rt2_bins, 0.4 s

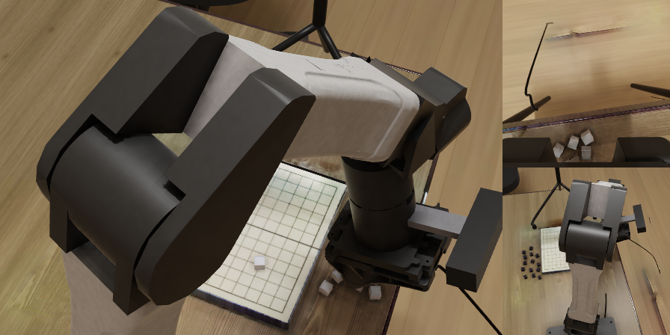R 289 -129 22, -5 -25 -97, -99 13 2, 17. Camera -99 -167 697, 56 22 -80, 36 -93 0

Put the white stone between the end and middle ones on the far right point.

0 128 128 123 128 128 128 196
